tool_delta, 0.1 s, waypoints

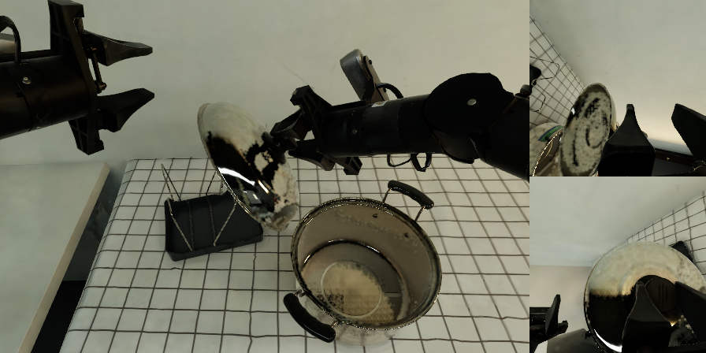R 20 294 344, -70 50 51, 55 83 -6, 36. L -152 177 332, 52 29 80, 21 -95 21, 46. Camera 579, -4 73 68, 100 5 0

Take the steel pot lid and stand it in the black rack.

R509473502512503508464 L505499514499500490499
